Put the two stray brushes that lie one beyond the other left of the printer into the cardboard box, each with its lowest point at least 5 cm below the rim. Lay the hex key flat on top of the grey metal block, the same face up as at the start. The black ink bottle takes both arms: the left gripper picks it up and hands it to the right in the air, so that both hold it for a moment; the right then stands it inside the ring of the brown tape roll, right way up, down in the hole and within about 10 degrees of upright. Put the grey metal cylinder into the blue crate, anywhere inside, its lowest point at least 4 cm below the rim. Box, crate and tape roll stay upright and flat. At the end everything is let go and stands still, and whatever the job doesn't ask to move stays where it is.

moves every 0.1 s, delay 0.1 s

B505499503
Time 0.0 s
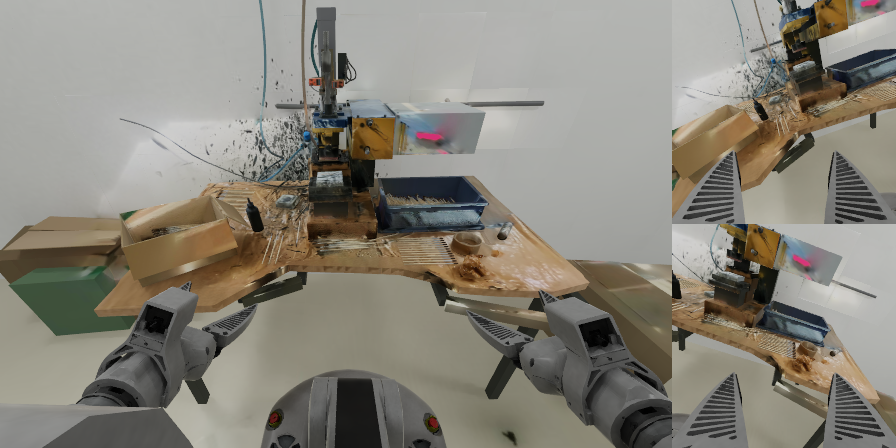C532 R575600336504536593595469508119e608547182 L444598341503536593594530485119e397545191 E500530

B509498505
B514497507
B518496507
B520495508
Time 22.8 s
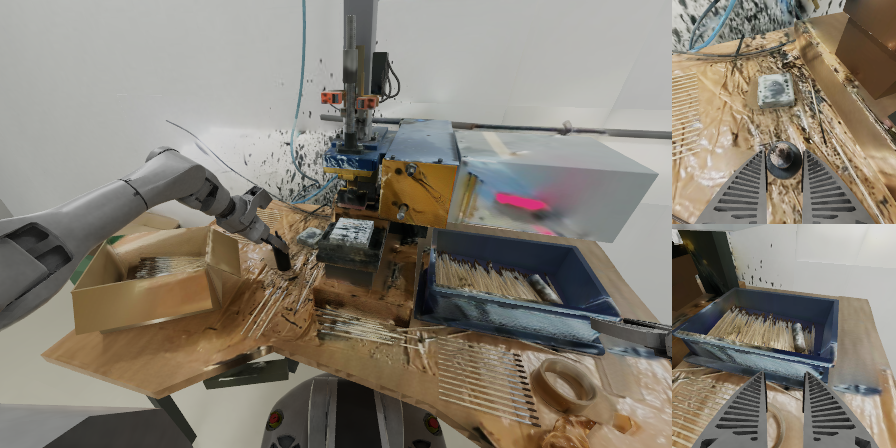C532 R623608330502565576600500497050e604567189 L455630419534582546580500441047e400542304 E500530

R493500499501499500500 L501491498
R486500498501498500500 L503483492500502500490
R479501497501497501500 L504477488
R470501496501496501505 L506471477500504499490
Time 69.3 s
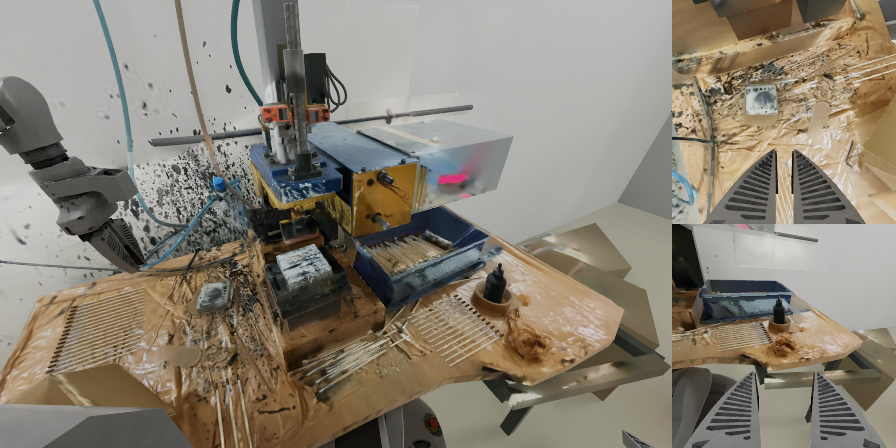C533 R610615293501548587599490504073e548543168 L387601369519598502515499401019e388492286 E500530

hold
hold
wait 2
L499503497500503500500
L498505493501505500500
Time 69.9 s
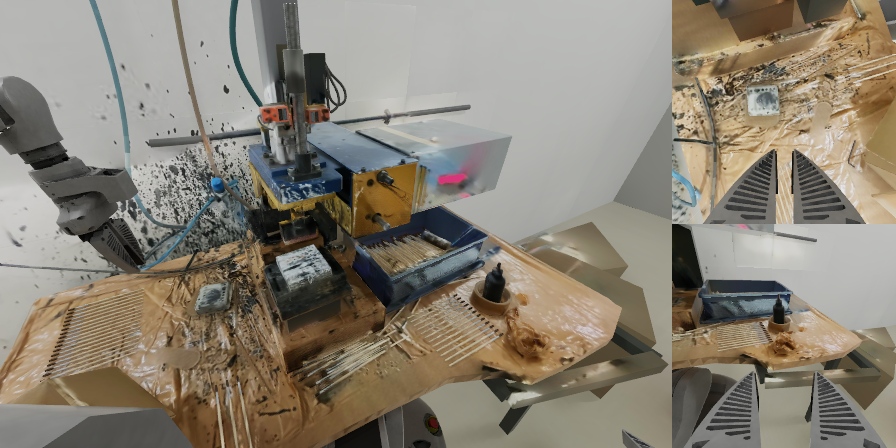C532 R612614293501548587599490504073e549541168 L390599368519598502514500401019e390490286 E500530

L494511483501510500500
L493514477500515499500e496503492
L492516473501520499500e496505492
L490517472502522500500
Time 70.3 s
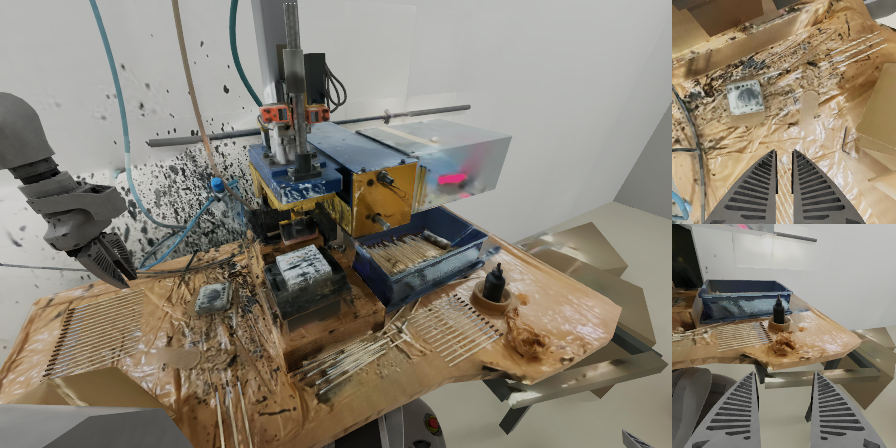C532 R612614293501548587599490504073e549541168 L386605360518598498498499400019e388492283 E500530

L490518471502523500500
L490520468501523499500
L490522467501522499500
L491523468501522500500
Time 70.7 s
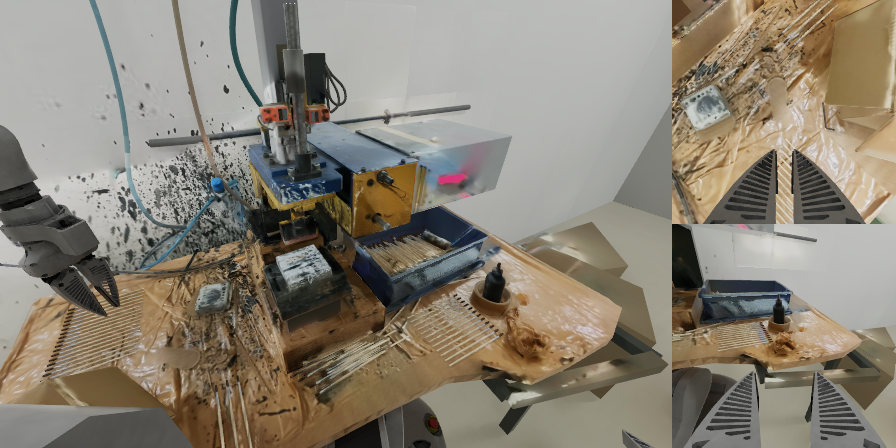C532 R612613293501548587599490504073e549541168 L381612347516599494466499406019e385497279 E500530

L496524473501523499500
L500526477501523499500e501504505
L503530479500523500500
L507529484500523500500
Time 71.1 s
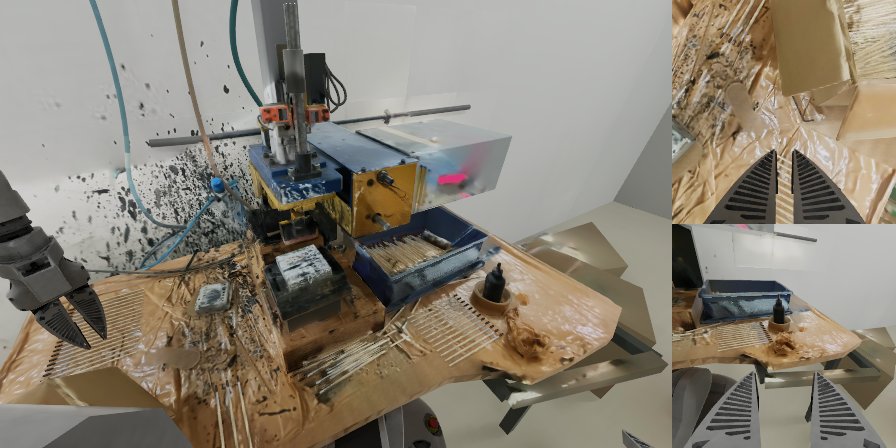C532 R612614293501548587599490504073e549541168 L378623337513599491438500421019e384501279 E500530

L510528486500521500500
L510527485499518500500
L510519490499512499505
L507513492499508499505
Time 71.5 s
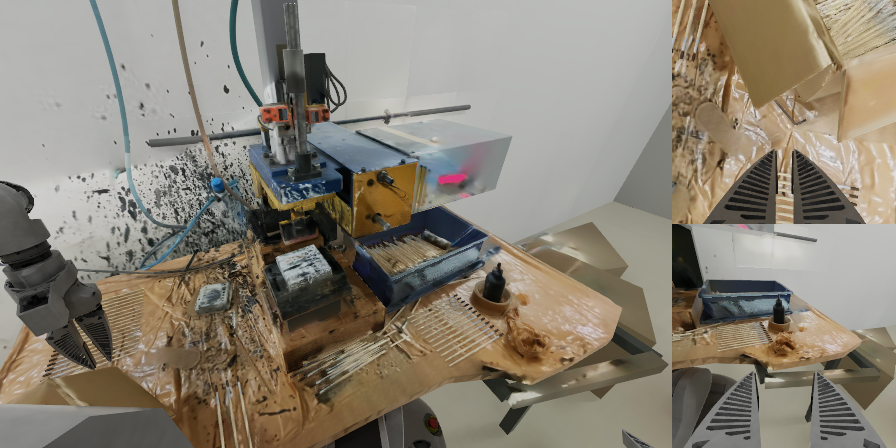C532 R612614292501548587599490504073e549541168 L380633333509599488419500441020e385502282 E500530

L504506496500504499500
L504502498
L503501499
L502500500
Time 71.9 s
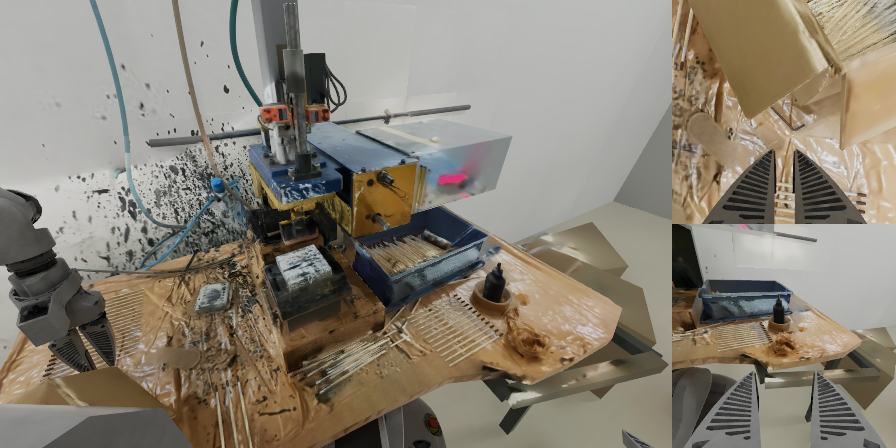C532 R612614292501548587599490504073e549541168 L380635331508599487417500445023e385503282 E500530

L502500500
L502500501
hold
hold
hold
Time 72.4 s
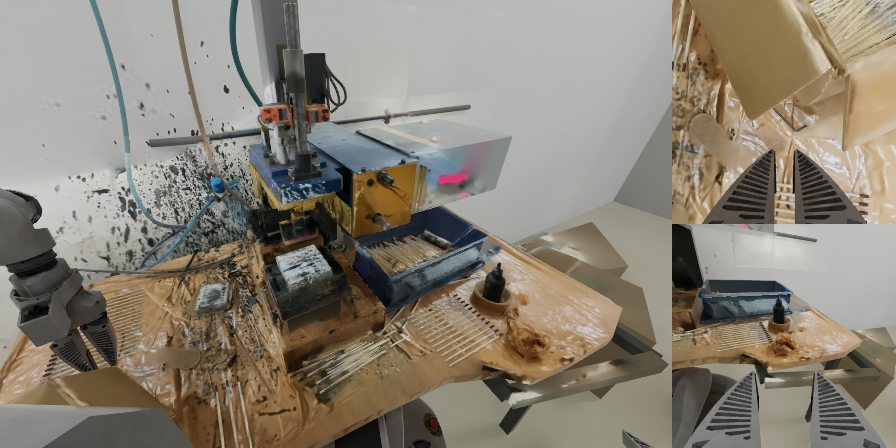C532 R612614292501548587599490504073e549541168 L381635331509599488417501445023e385503283 E500530

hold
L502503496497500498500
L505506492494500497500
L508512484490500494500
L510516479487500492500
L508516477487500494500
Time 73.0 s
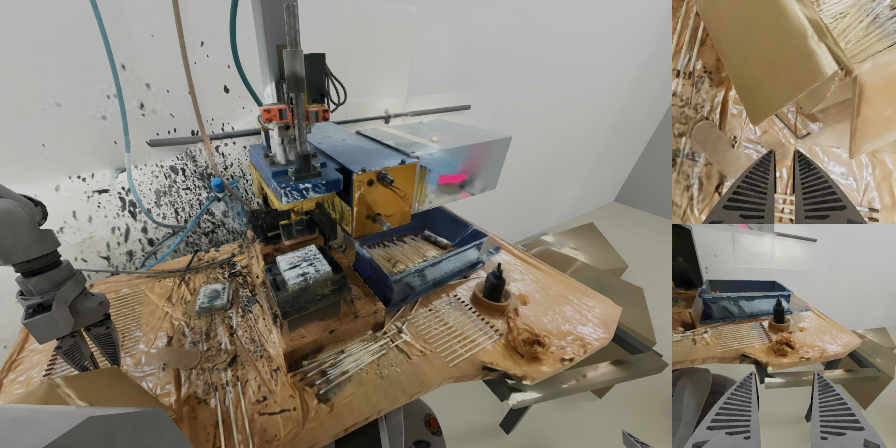C532 R612614292501548587599490504073e549541168 L384637329516597480417502444023e390504293 E500530

L506514480489501496500
L506512485494500498500
L506513485
L506509491
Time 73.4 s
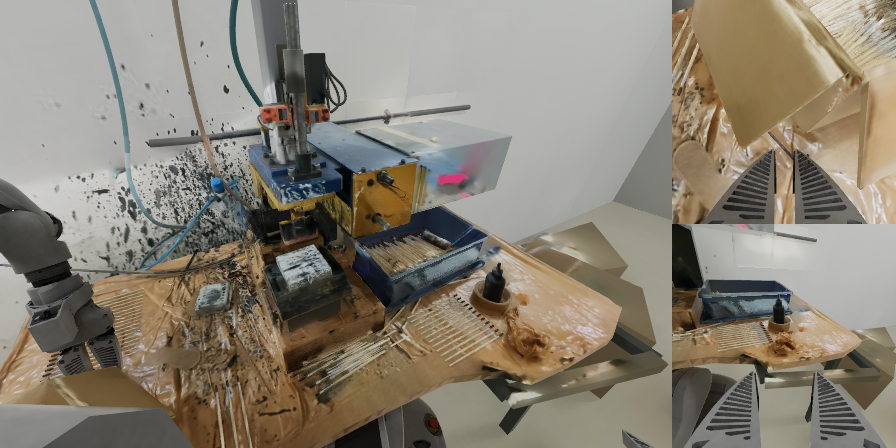C532 R612614292501548587599490504073e549541168 L386642322520593469417500445023e397512305 E500530

L504506496
L502504498
L500503498
L499502498
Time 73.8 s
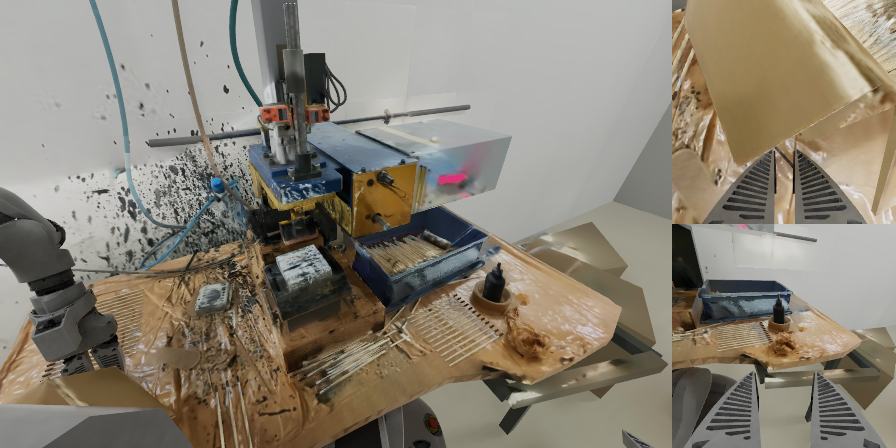C532 R612614292501548587599490504073e549541168 L388644321521593469417500444023e395511303 E500530

L499501499
L498501499
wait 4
L499501499500500500496
L498501498
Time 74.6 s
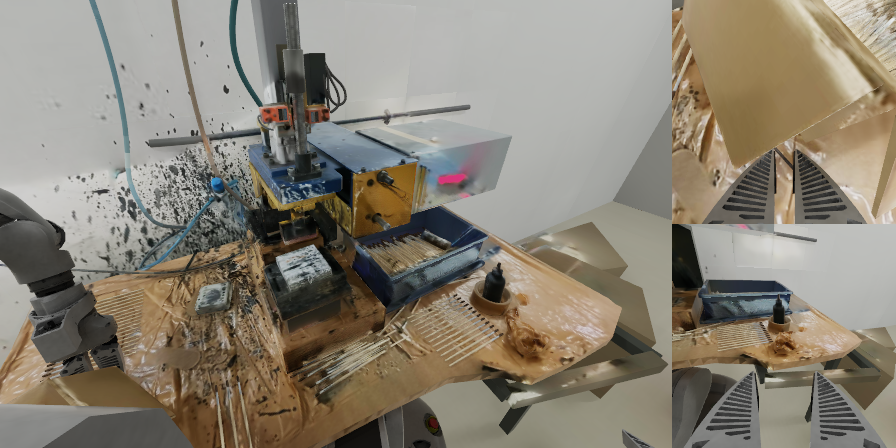C532 R612614292501548587599490504073e549541168 L388645320521593469417500444023e395511303 E500530

L499501500500500500494
hold
L500501500500500500494
L500501500500500500494
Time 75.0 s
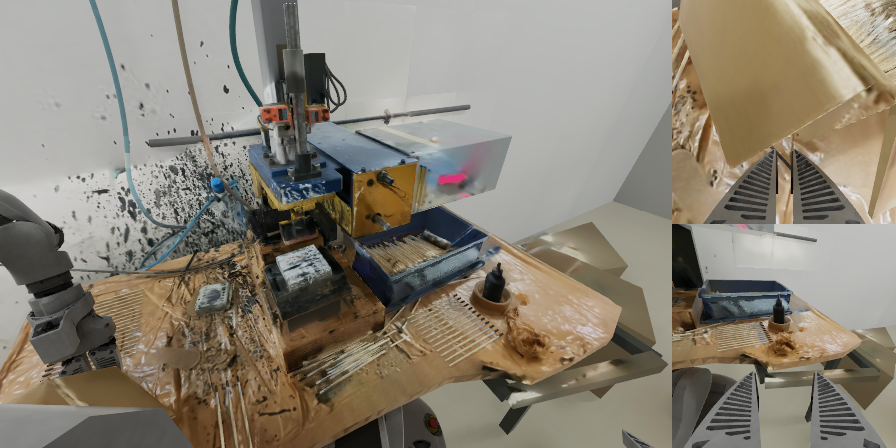C532 R612613292501548587599490504073e549541168 L388645320521593469417500444017e395512303 E500530

L500501500500500500494
hold
hold
L502500501
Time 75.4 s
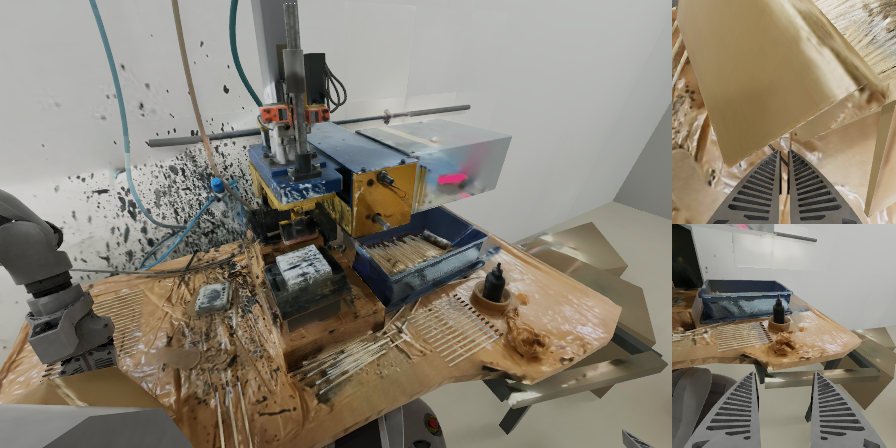C532 R612613292501548587599490504073e549541168 L387645320520593468417499444009e395512303 E500530

L502499501501500499491
L502499501501500499491
hold
L502500501
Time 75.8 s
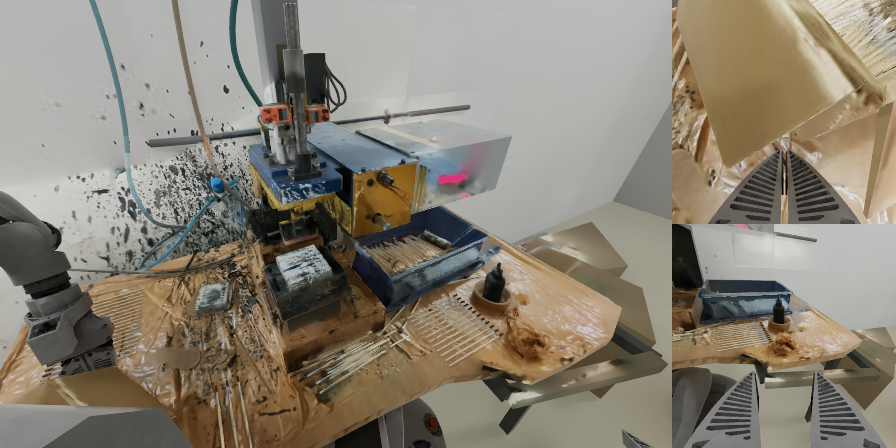C532 R612613292501548587599490504073e549541168 L387645320521593469417500444003e394512302 E500530

L502500501
L502500501
L501500501
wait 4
L502499500499500500514
L502498500499501501508
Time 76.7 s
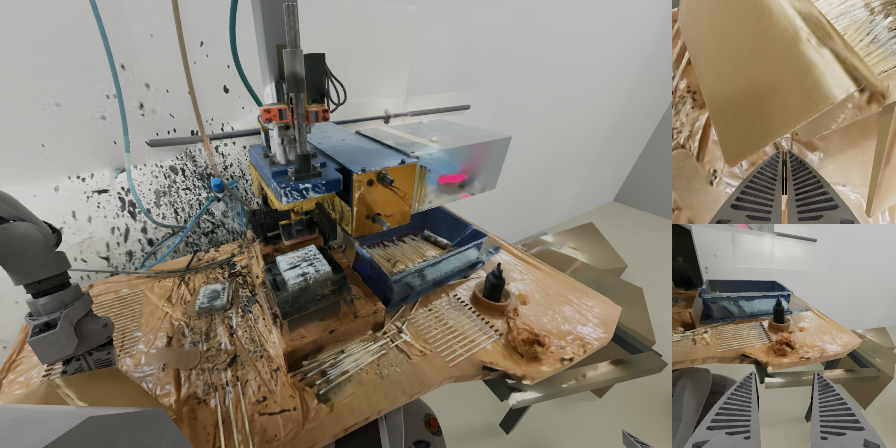C532 R612613292501548587599490504073e549541168 L387645320521593469417500444002e394511302 E500530

L501497500500501501514
L501496502500500500507
L500499501500499500505
L499501499
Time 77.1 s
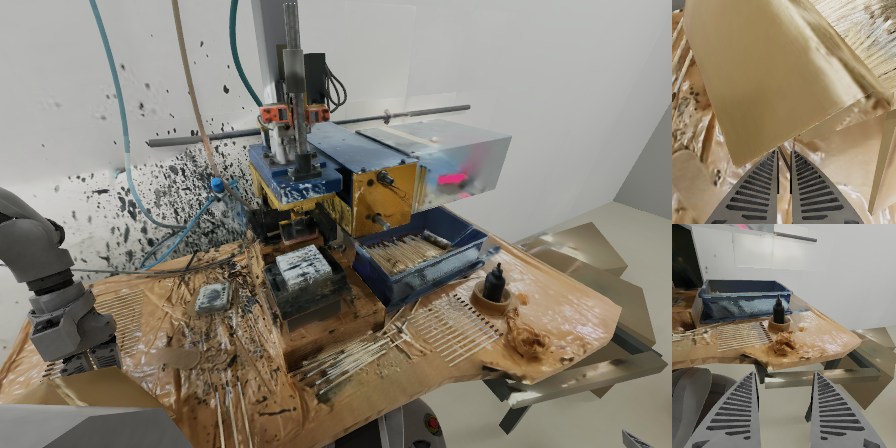C532 R612613292501548587599490504073e549541168 L388644320520593469417500445015e395511303 E500530

L500502499
L500502499
hold
hold
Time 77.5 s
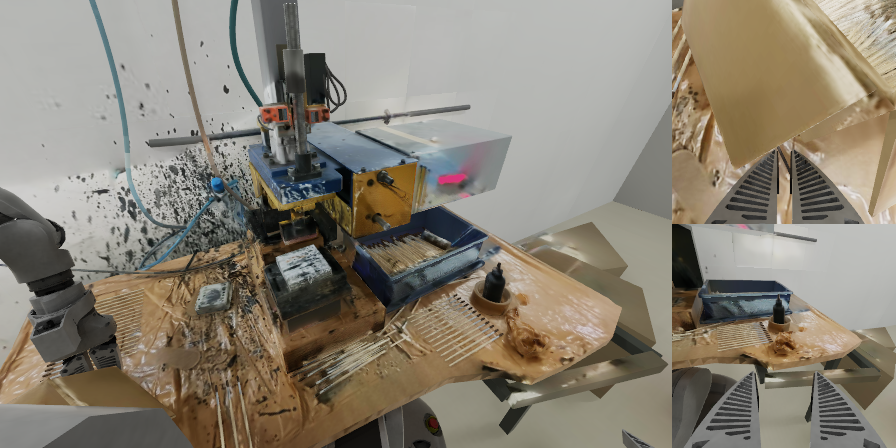C532 R612613292501548587599490504073e549541168 L388644320520593469417499445015e395511303 E500530

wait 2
L499501500
L499501500500500499500
hold
L499501498
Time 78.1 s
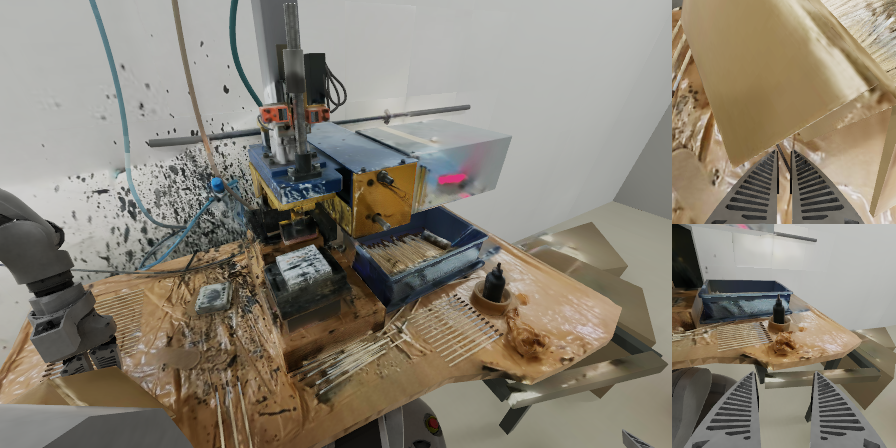C532 R612613292501548587599490504073e549541168 L388645320521593469417500444015e395511303 E500530

L500501500500500500496
hold
L500501501501500500495
hold
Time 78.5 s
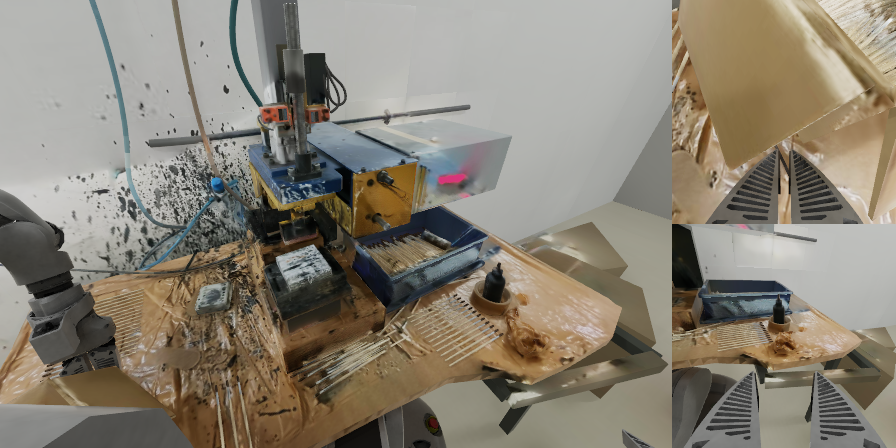C532 R612613292501548587599490504073e549541168 L388645320521593468417500445011e395512303 E500530

hold
hold
L500501500500500500490
L500500500500500500490
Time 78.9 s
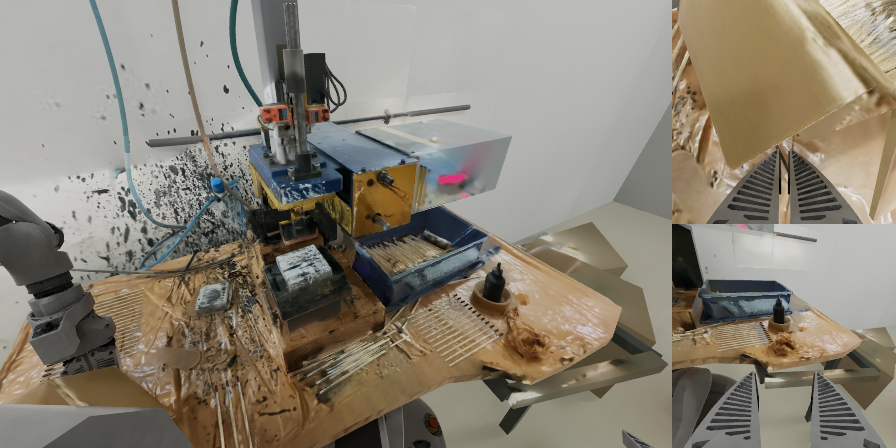C532 R612613292501548587599490504073e549541168 L388645320521593469417500445007e395512303 E500530

hold
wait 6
L499500500
L499499501
L496496505501500501496
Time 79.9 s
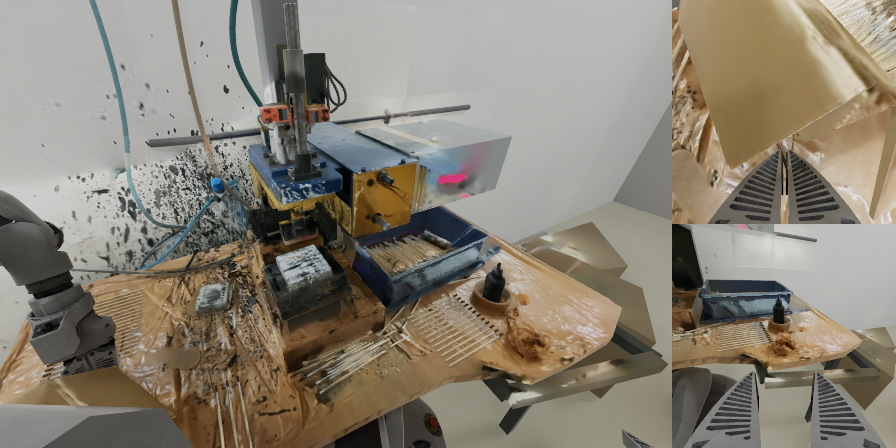C532 R612613292501548587599490504073e549541168 L388645320521593469417500444004e394511302 E500530

L495493509502500502496
L491490514505498504496
L490489520507496505496
L491486526508492504496
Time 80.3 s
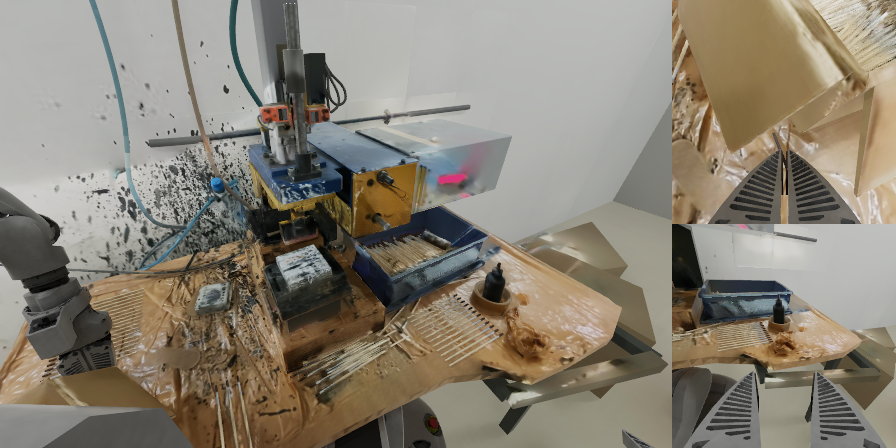C532 R612613292501548587599490504073e549541168 L384643323517595473418498443004e393508300 E500530

L492485528507488504496
L494488522505489503496
L496491517503492502497
L498495509501496500497e495503493
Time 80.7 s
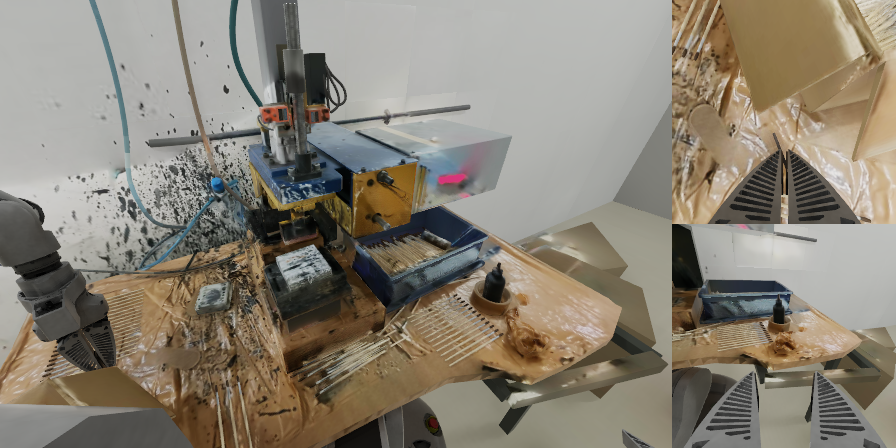C532 R612613292501548587599490504073e549541168 L382638332515597482426499433004e390504294 E500530

L499498503e496504494
L500504493
L500501497
hold
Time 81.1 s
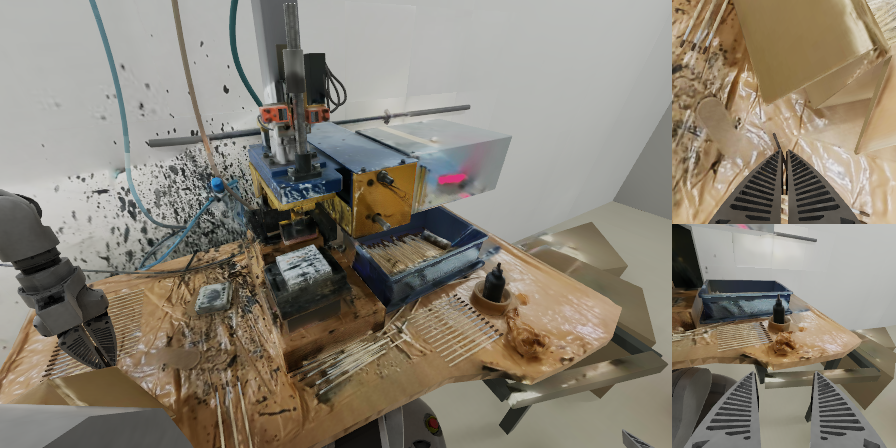C532 R612613292501548587599490504073e549541168 L381637333515597483428500431004e389505293 E500530

hold
hold
hold
L503498504500498500497
L505497508500495500497
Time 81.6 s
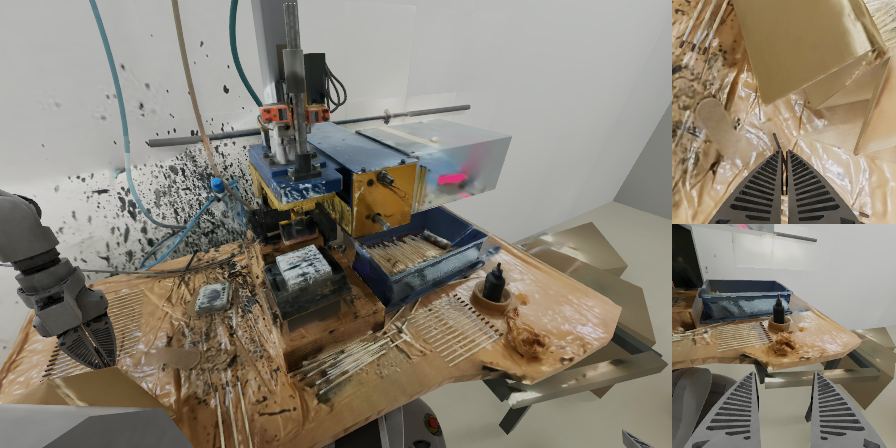C532 R612613292501548587599490504073e549541168 L382637333516597483428500430004e389505293 E500530

L508494516500489499497
L512491524500485498497
L513489530499481498497
L516489533498478498497
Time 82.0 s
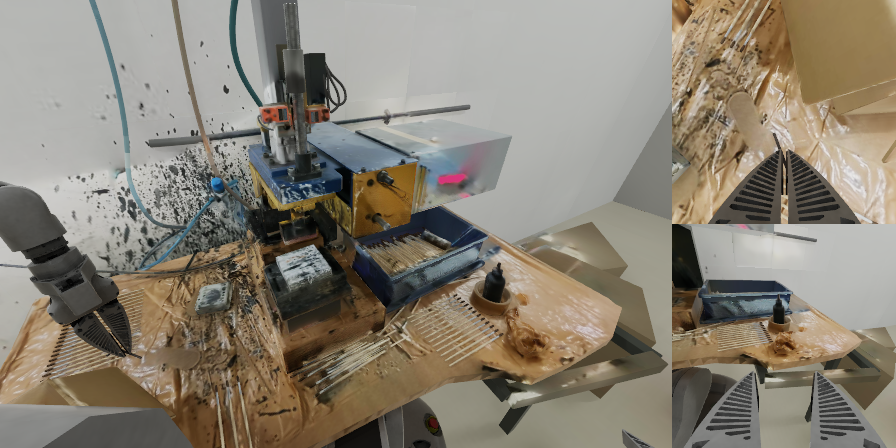C532 R612614292501548587599490504073e549541168 L387634341522597487441503419004e391504295 E500530

L516492535498477498497
L518494535498478498497
L519497535498478498497
L520498535498477498497e503499505
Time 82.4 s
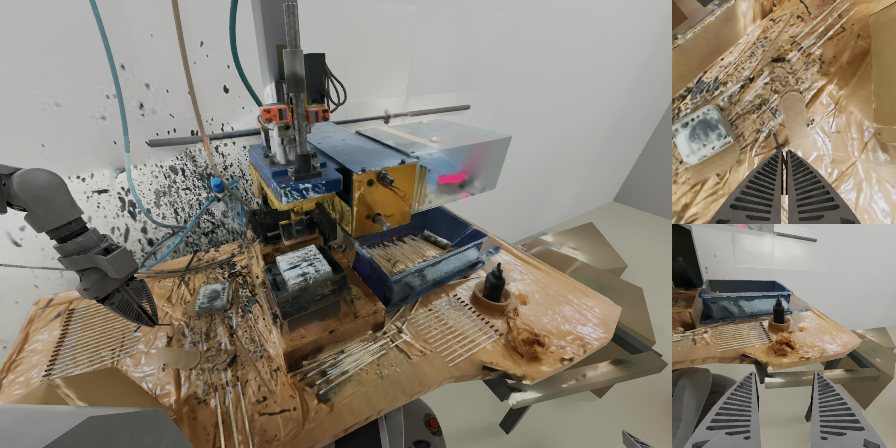C532 R612614292501548587599490504074e549541168 L396630356530595494470503405004e393503299 E500530

L520499535498477498497e503500505
L521501534498477497497
L520502534498478497497
L520503535498480497497
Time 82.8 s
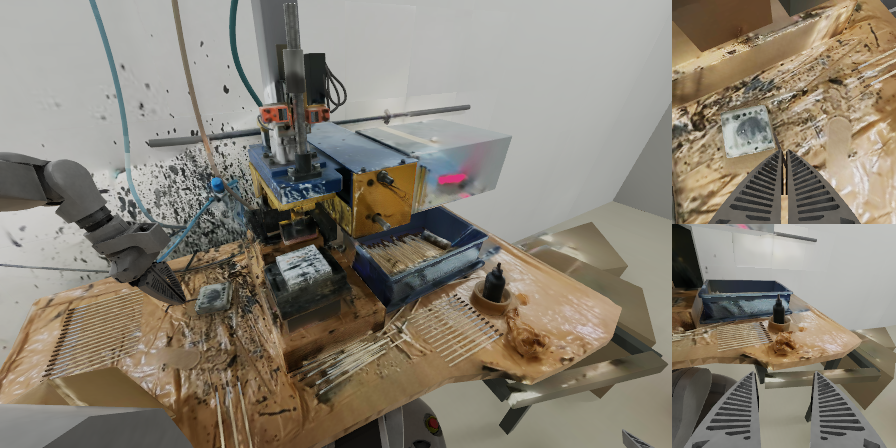C532 R612614292501548587599490504074e549541168 L405628371535594503502502400004e395503302 E500530

L518509531498485498497
L514515527499489500497
L509519518499494501497
L506519512
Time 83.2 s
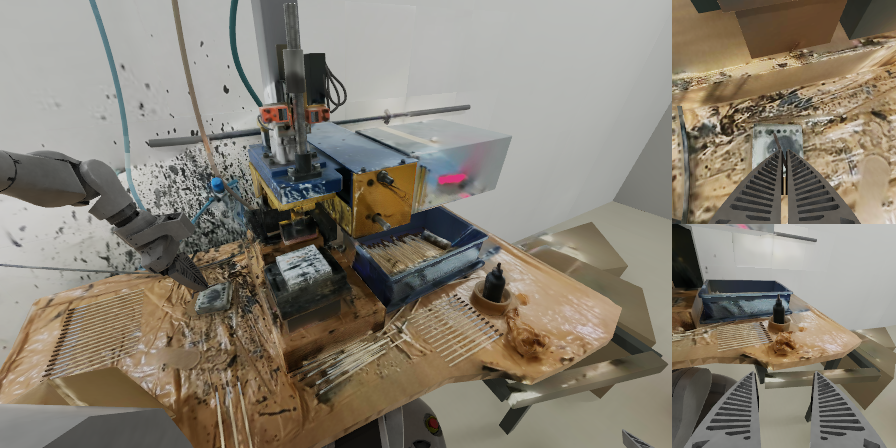C532 R612614292501548587599490504074e549541168 L413631384537593509522501402004e400505308 E500530

L502516505
L501511501
L501505500
hold
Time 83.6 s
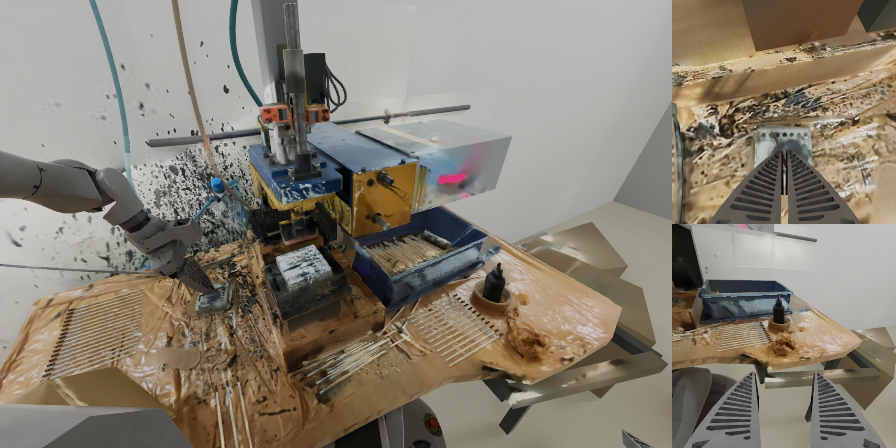C532 R612614292501548587599490504074e549541168 L414636386536593508523500403004e403508312 E500530

hold
hold
L500501503
L499503504
L499503502
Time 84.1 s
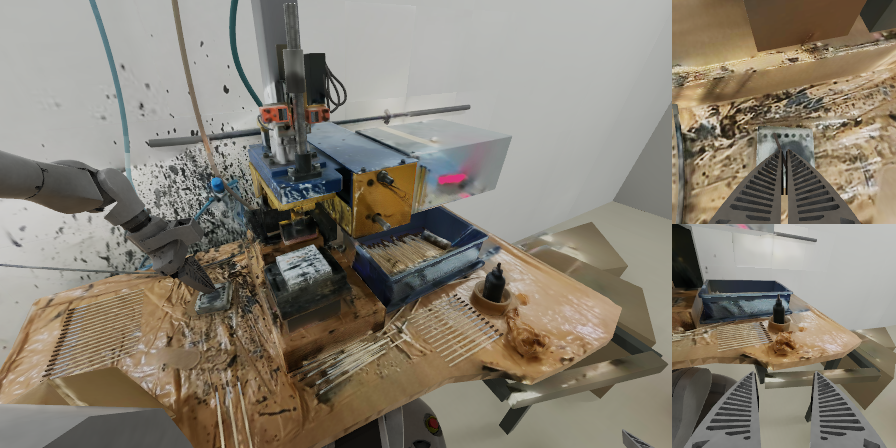C532 R612614292501548587599490504074e549541168 L414636387536593509523500403004e404509312 E500530

L499503499
L500501499500500500514
L500501499500500500506
hold
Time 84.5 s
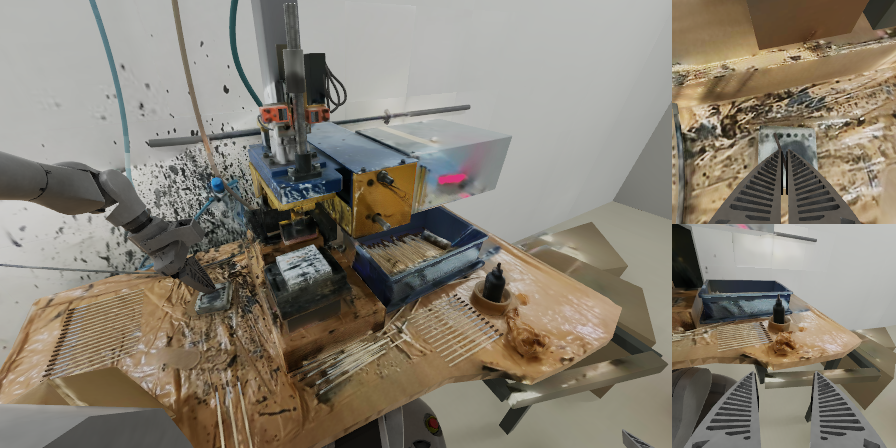C532 R612614292501548587599490504074e549541168 L414637387536593509523500403008e404510313 E500530

hold
hold
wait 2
L499500500500499500512
L500500500500500500512
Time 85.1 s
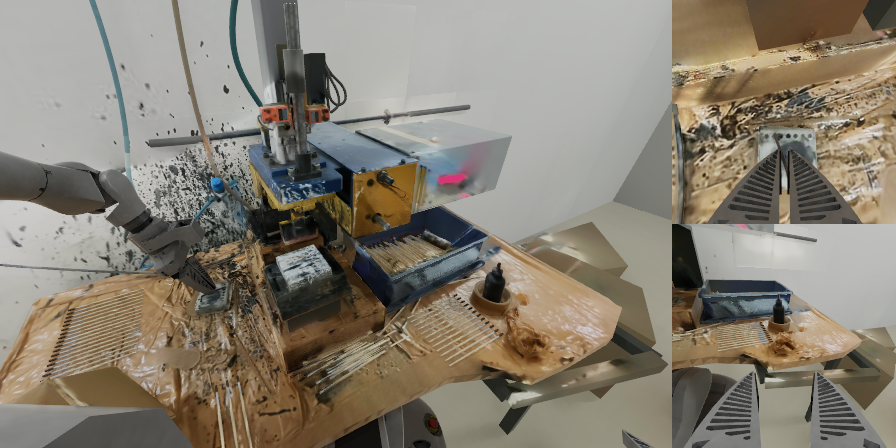C532 R612614292501548587599490504074e549541168 L414637387536593509523500403011e404510313 E500530

L500500500499500500508
hold
L502500500
L502499500
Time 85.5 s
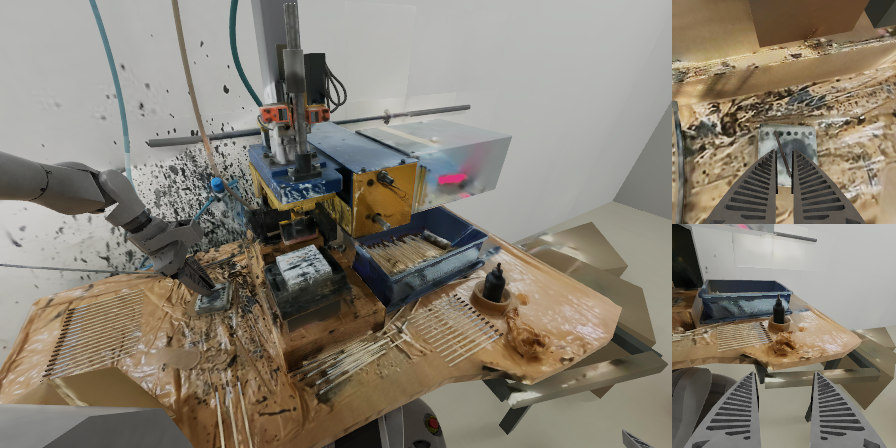C532 R612614292501548587599490504074e549541168 L413638387536593509524500403019e404510313 E500530

hold
L501496500
L500494500
L499486497
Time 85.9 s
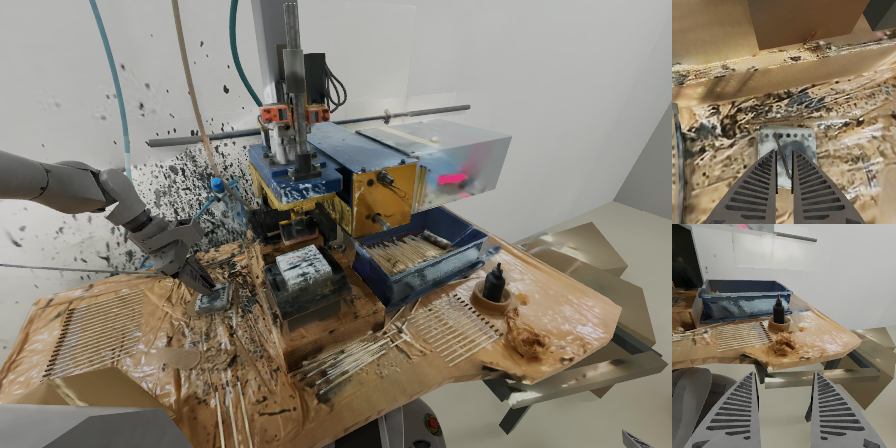C532 R612614292501548587599490504074e549541168 L414637387536593509523500403019e404509312 E500530

L497481493
L495472485
L493467478
L493465477
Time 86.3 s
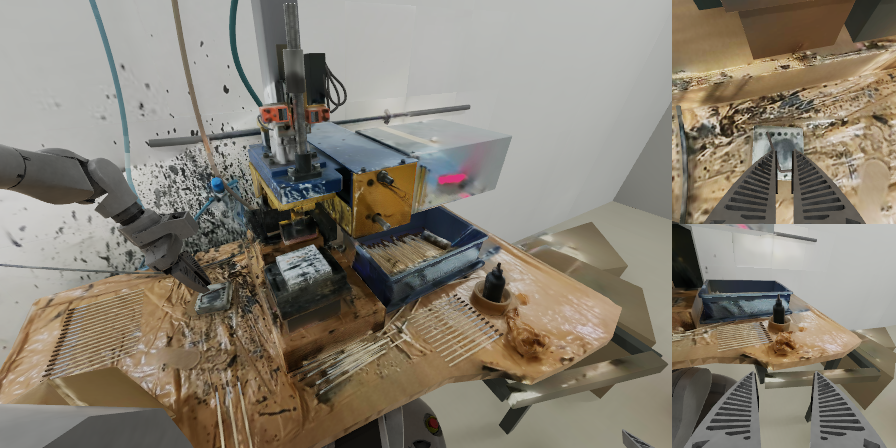C532 R612613293501548587599490504074e549541168 L413629382536593507523499403019e400503307 E500530

L494467478
L495475485
L497482492
L497492496
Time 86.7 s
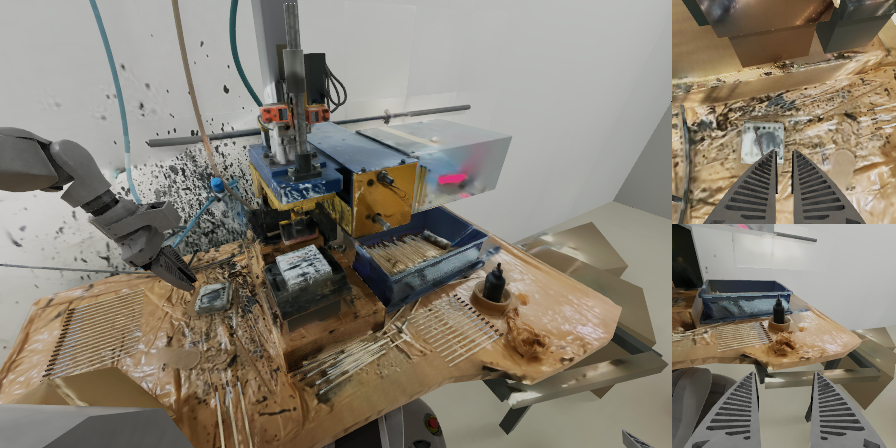C532 R612613292501548587599490504074e549541168 L411619374536593508523499403019e393496295 E500530

L498497498
L498501498
L498502498
L498502498
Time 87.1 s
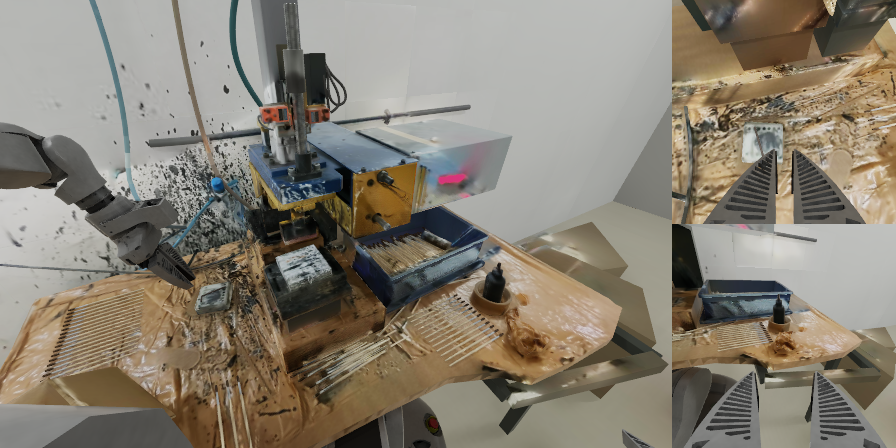C532 R612614292501548587599490504074e549541168 L411617374537593509524500403019e392495293 E500530

L498502498
L498501498
hold
hold
hold
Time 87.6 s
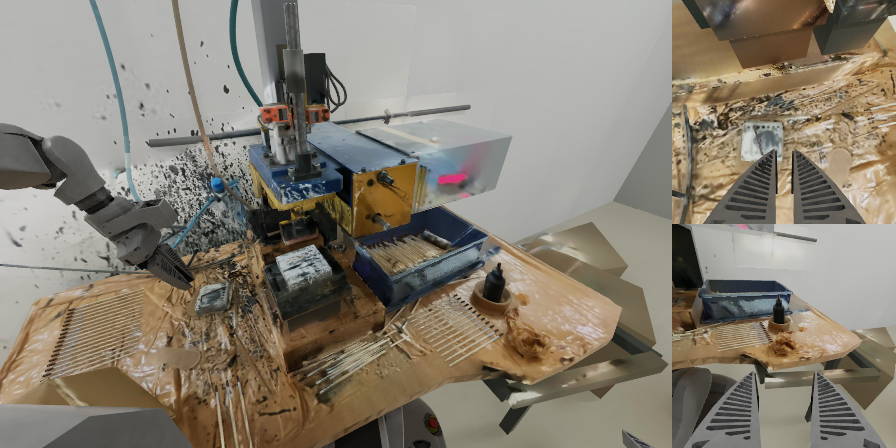C532 R612614292501548587599490504074e549541168 L411617374536593509524500403019e391495293 E500530

hold
hold
hold
hold
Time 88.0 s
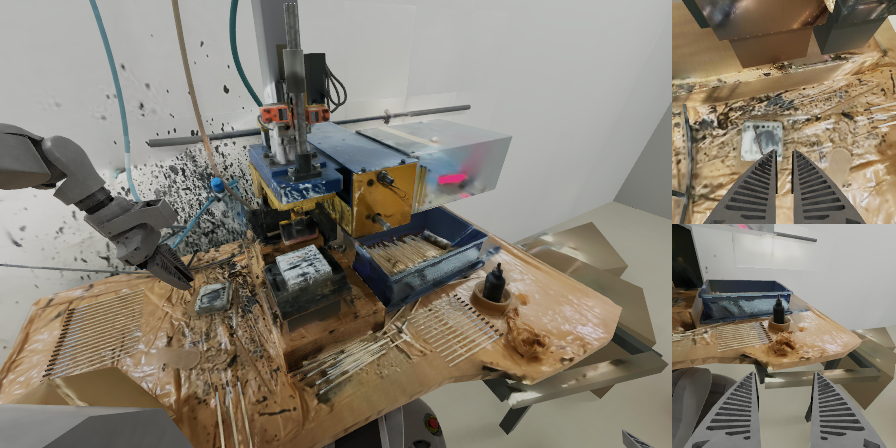C532 R612614292501548587599490504074e549541168 L410617374536593509524500403019e391495293 E500530

hold
hold
hold
hold
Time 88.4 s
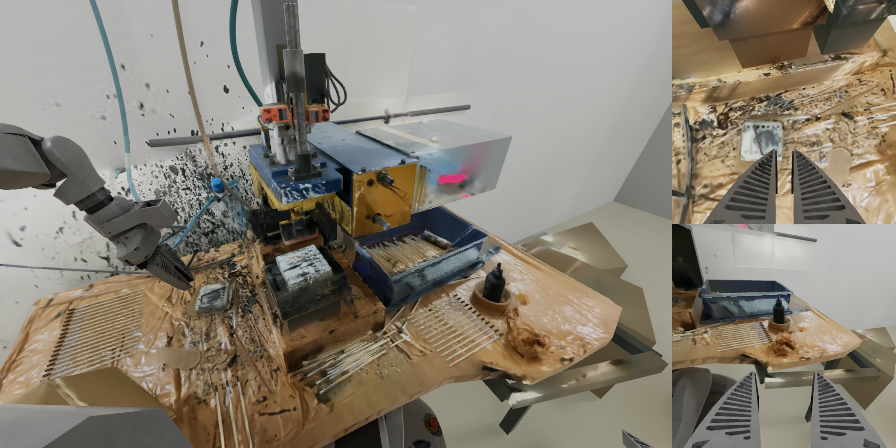C532 R612614292501548587599490504074e549541168 L410617374536593508524500403019e391495293 E500530

hold
hold
hold
hold
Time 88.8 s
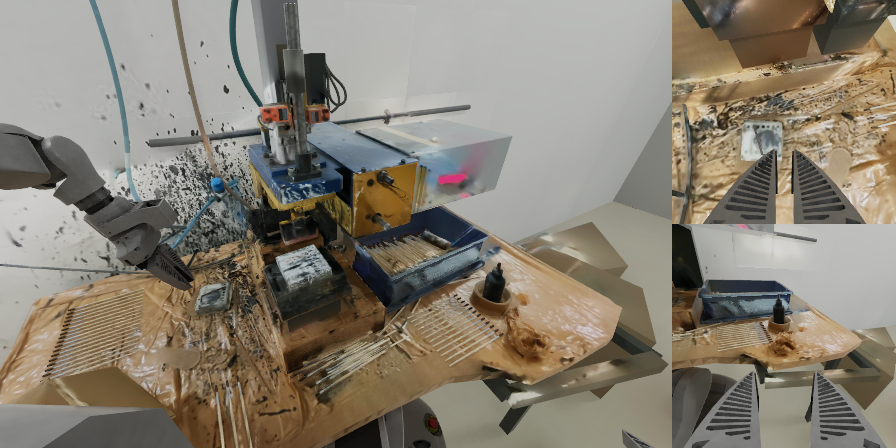C532 R612614292501548587599490504074e549541168 L410617373536593508524500403019e391495293 E500530

done
